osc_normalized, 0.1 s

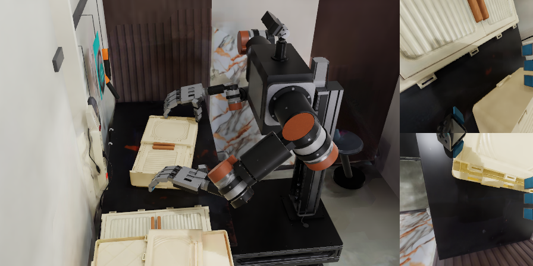R 355 -355 124, -18 -24 -96, -77 64 -1, 140, tips -101 -33 150, -163 -199 128, -134 -217 126, -104 -235 124. L 423 164 62, 10 -10 -99, 99 0 10, 144, tips -104 36 147, -157 204 127, -127 222 126, -95 234 127. Camera 501 1559 1322, -9 -82 -56, -99 11 0

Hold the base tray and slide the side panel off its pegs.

[0.037, 0.055, 0.063, -0.020, -0.070, 0.056, -0.99, 0.000, 0.000, 0.000, 0.000, 0.000, 0.000, 0.000, 0.000, 0.000, 0.000, 0.000, 0.000, 0.000, 0.000, 0.000, 0.000, 0.000, 0.000, -0.99, 0.000, 0.000, 0.000, 0.000, 0.000, 0.000, 0.000, 0.000, 0.000, 0.000, 0.000, 0.000]
